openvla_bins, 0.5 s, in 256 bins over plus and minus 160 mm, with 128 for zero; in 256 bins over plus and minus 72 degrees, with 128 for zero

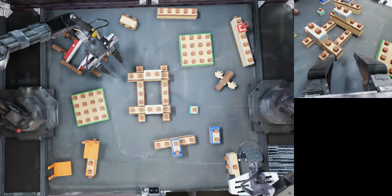R 326 278 751, -1 11 99, -99 13 -3, 64. L -104 -99 777, 62 66 43, -71 71 -7, 43. Camera 856, -1 -7 -100

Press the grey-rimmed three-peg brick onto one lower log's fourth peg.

127 128 132 128 128 128 255 128 128 128 128 128 128 174
